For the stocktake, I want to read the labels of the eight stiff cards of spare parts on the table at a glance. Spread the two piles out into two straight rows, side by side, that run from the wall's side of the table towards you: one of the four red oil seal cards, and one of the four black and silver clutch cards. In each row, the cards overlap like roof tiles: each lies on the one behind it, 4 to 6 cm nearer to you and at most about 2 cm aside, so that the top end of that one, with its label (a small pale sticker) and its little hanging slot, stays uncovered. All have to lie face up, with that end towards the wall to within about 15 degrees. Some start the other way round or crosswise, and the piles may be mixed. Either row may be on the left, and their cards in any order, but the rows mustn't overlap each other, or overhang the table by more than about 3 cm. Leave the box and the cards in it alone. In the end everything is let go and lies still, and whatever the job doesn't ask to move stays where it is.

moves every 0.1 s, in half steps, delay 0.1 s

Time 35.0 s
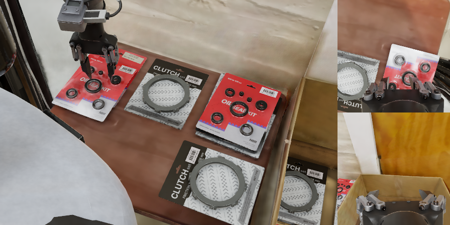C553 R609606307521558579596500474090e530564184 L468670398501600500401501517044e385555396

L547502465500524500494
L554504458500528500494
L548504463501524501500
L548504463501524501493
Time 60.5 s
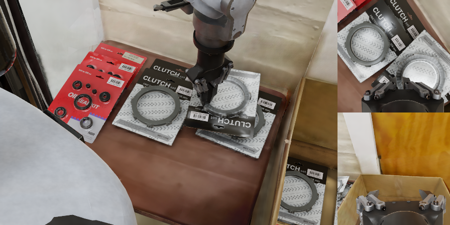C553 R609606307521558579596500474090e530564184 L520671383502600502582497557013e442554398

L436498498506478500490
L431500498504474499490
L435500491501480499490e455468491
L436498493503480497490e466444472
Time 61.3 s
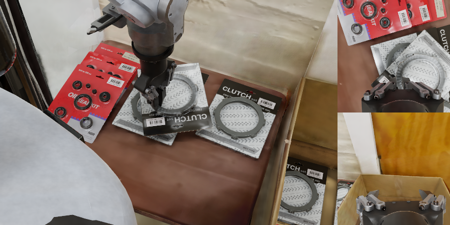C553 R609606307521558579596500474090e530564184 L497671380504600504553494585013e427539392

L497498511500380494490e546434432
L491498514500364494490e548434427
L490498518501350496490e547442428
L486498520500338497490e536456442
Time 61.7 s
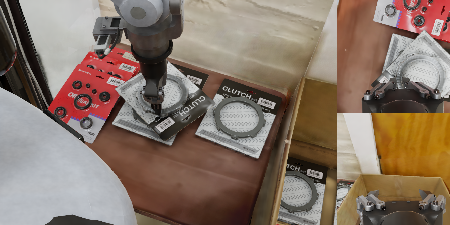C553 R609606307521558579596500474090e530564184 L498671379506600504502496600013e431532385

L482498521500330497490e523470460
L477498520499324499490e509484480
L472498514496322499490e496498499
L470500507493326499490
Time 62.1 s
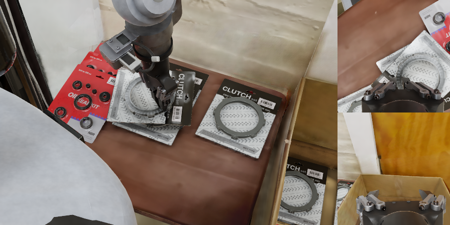C553 R609606307521558579596500474090e530564184 L500671381508600507428501570013e434528380

L442500498494372500490
L419500495499422501490e432506522
L426500494500468500490e429508522
L482508493501476496490
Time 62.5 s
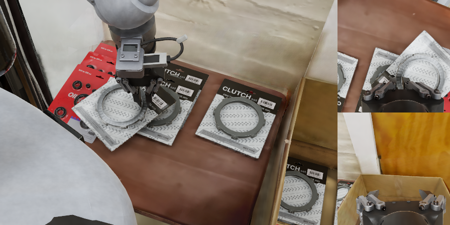C553 R609606307521558579596500474090e530564184 L488671381503600508400503502013e429529383

L517514503503468494490
L547516504503466494490
L565514506503466494490
L549508504501482496490e532524516
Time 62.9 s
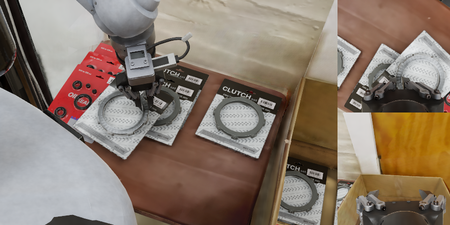C553 R609606307521558579596500474090e530564184 L493674381504599511402506480013e430532385

L535506504501482496490e520520514
L534508503503472494490
L534510500503482494490
L524510499503496497490
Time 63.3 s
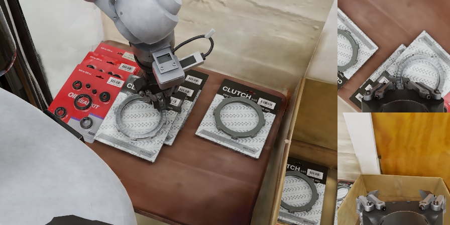C553 R609606307521558579596500474090e530564184 L501676382506599514407511464013e436536387

L513510501e524496490
L508508500e521494487
L501504504501500501515
L503500503500500500515
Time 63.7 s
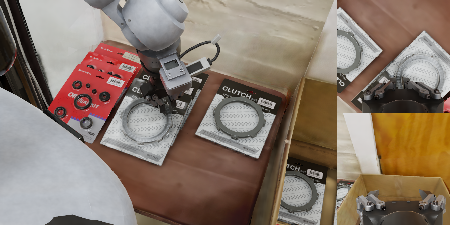C553 R609606307521558579596500474090e530564184 L503677382506599515407511464014e440536386

L501498501500500500512
hold
hold
hold
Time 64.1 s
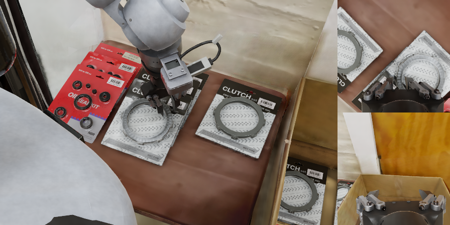C553 R609606307521558579596500474090e530564184 L503677382506599515407511464026e438535386

hold
L497458494490500504500
L494416486477500508500
L508432500487500501500
L513474507
hold
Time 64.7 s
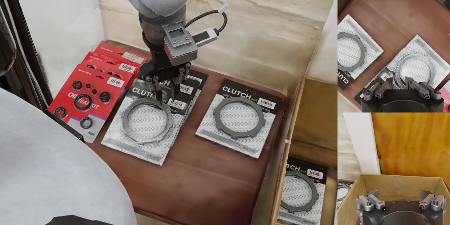C553 R609606307521558579596500474090e530564184 L503667381502600505407504463026e434532384

hold
L530500499499502501500
L559502497496504501500
L561502499
L555516502497502500500e540540523
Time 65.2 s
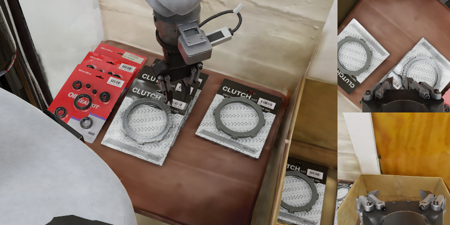C553 R609606307521558579596500474090e530564184 L509667381501600504406503465026e439534384

L555530499496502501500e544554530
L547530496
L542514497497502500500
L542504500
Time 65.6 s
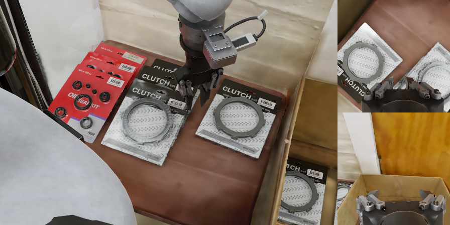C553 R609606307521558579596500474090e530564184 L519671381501600502406501466026e447541388

L540500500e520534517
L531500500499502501500e511536523
L527502496
L524500499
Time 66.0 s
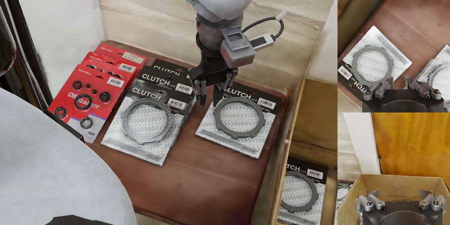C553 R609606307521558579596500474090e530564184 L525671381500600501406500467026e450546389

L520500497
L517502497e504522513
L516502496e503526517
L516502496
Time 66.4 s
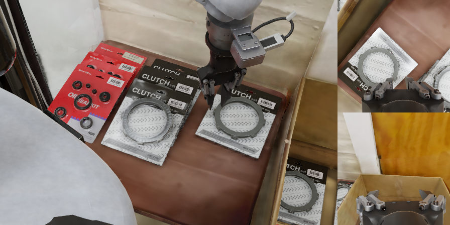C553 R609606307521558579596500474090e530564184 L529671381500600501406500467026e452548390

L513500499
L506500500
Le499510507
Le499508507
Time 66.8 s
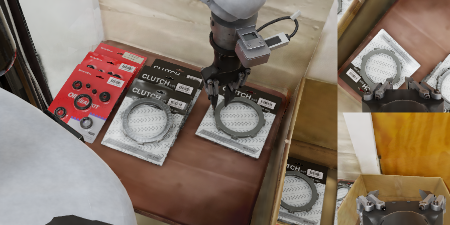C553 R609606307521558579596500474090e530564184 L530671381500600501406500467026e453550391

hold
hold
hold
hold
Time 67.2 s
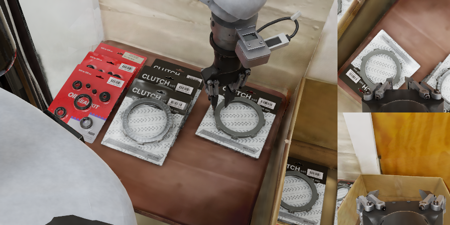C553 R609606307521558579596500474090e530564184 L530671381500600501406500467026e453551392

L504524493497500500500
L509548483
L503550486
L499538493
L500522503e501528513
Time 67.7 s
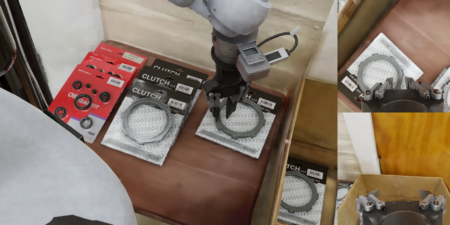C553 R609606307521558579596500474090e530564184 L532678378500600499406500467026e456555393

L499516501e499526513
L500506497500500500473
L501502499500502500473
L501500499500502500484
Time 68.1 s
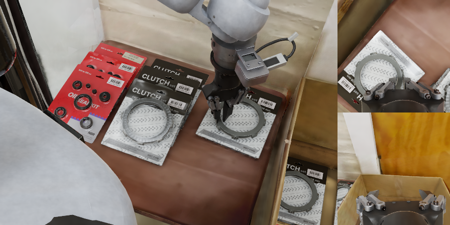C553 R609606307521558579596500474090e530564184 L531681379500600500405500467013e456559394

L500500500500500500488
L500500500500500500488
L499500499500500500488
L500482500
L500464500
L504450501
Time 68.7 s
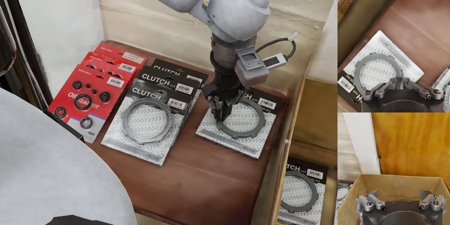C553 R609606307521558579596500474090e530564184 L531680378499600500405499468013e455558394

L504450501
L503470500e489492503
L503488500e491502506
hold
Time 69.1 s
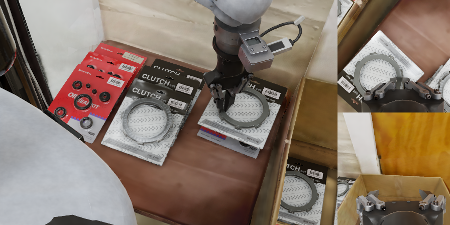C553 R609606307521558579596500474090e530564184 L532672379500600500405500468013e453554394

hold
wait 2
L470498493501498499490
L442498484504498499490
L445496481
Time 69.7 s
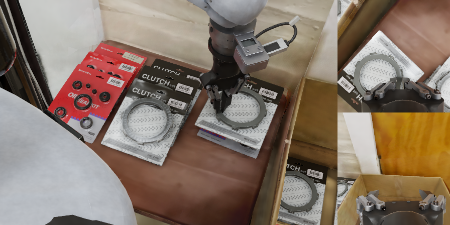C553 R609606307521558579596500474090e530564184 L526672378501600501406501466013e449554395

L444498480503500500490
L436500481506498497490
L425500476e455462494
L451500481e477462483
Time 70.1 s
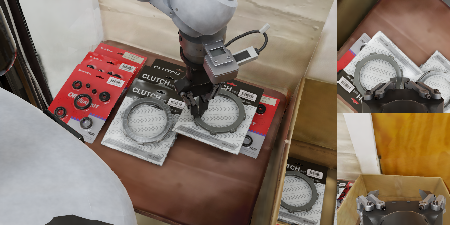C553 R609606307521558579596500474090e530564184 L515672373502600503406503465013e440550396

L451498490503500500490
L439500487506498497490
L424502477e460460483
L449500483e486454472
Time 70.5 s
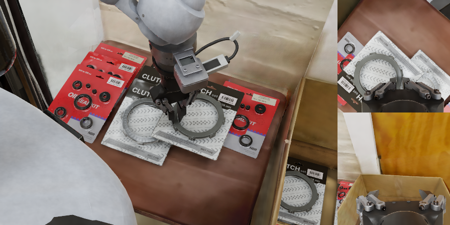C553 R609606307521558579596500474090e530564184 L504672370504600505407505465013e434544395

L449498491506500500490
L439500487507500499490
L422502476503500500490e465464479
L451500484e487458467
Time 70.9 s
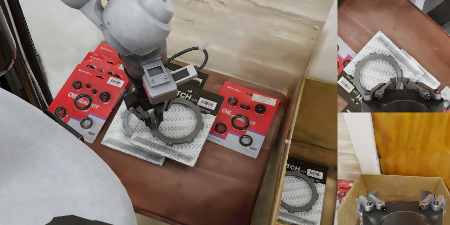C553 R609606307521558579596500474090e530564184 L494672367504600508407507465013e429539392

L449504491506500500490
L439510487507498499490
L428512476e482474479
L442518481503498500490e502472473
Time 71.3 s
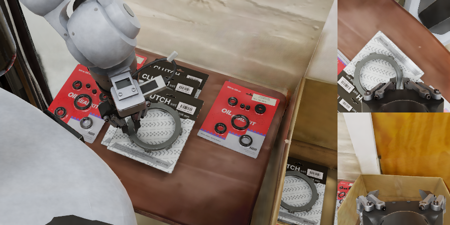C553 R609606307521558579596500474090e530564184 L482673363505599510407509464013e425534388

L451524493507498499490
L463526491507500499490
L476524490504500499490e538488482
L489518494e545476466
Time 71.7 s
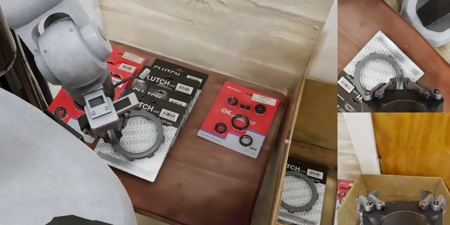C553 R609606307521558579596500474090e530564184 L476678361508599514408513464013e427532385

L490510504
L497504506501500501515
L497502503501500501515e511492489
L499502501500500500512e511492489
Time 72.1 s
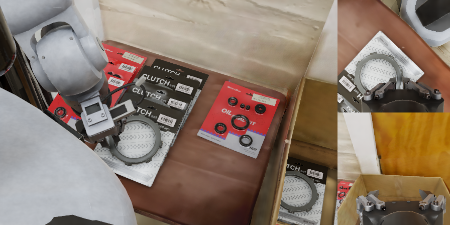C553 R609606307521558579596500474090e530564184 L475679362507599515407512464023e431529382

hold
L497500503
hold
hold
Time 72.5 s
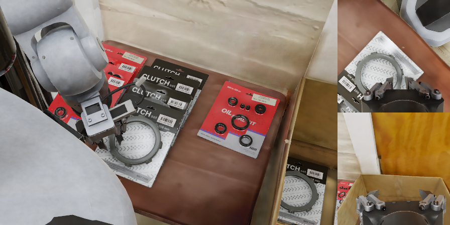C553 R609606307521558579596500474090e530564184 L475679362507599515407513464026e431528380

L494458494490500507500
L492416486479500510500
L511434503490498501500
L514476509e483484480
Le504494490
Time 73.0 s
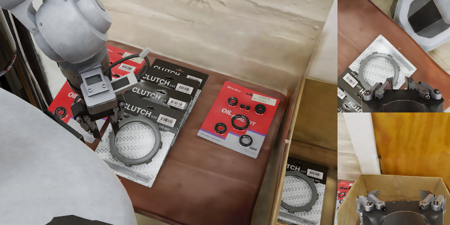C553 R609606307521558579596500474090e530564184 L474669360502600506407505463026e420522375

hold
hold
hold
L528500511497506500507
L556500520497514500507
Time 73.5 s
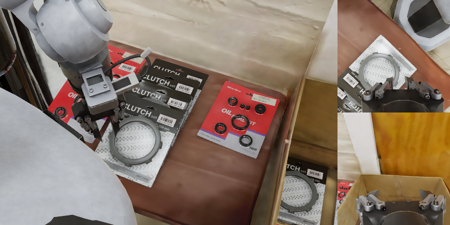C553 R609606307521558579596500474090e530564184 L475669360502600505406504465028e423522374

L549500521500510500505
L549500519500508500508
L561502521499510501508
L572502527499512501505e538530530
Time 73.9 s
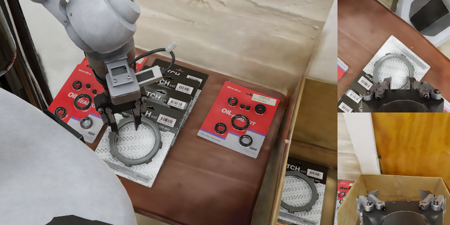C553 R609606307521558579596500474090e530564184 L485669364502600505404503471037e428523375

L572502527499512501508e532538538
L573504523497510500507
L573504523499510499505
L572504524499510499508e535538530
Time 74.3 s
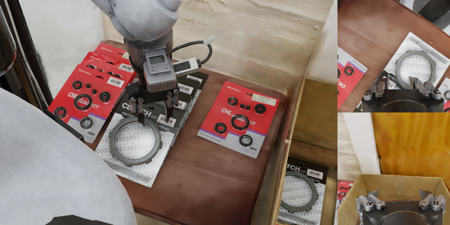C553 R609606307521558579596500474090e530564184 L500669370502600504402502480046e437530381

L572504524497512500508e531546537
L573504523497510500505
L575504524497510500500
L573504526497512500500e537548526
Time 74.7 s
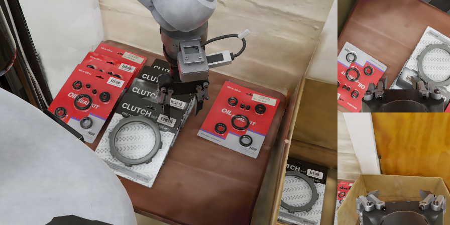C553 R609606307521558579596500474090e530564184 L512670374501600502401501488053e443536384

L572504527500510500500e531554531
L573504520497510500500
L573504520497512500500
L566502524499510499500e531550517
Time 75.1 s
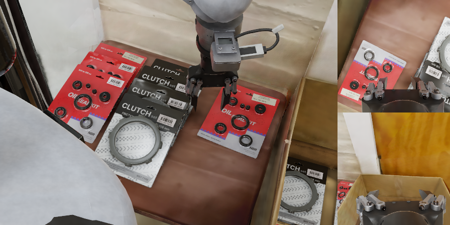C553 R609606307521558579596500474090e530564184 L526670379500600501400500496053e451544388

L545502517e513546524
L537506509496504499500
L534508509
L532510510500504500500
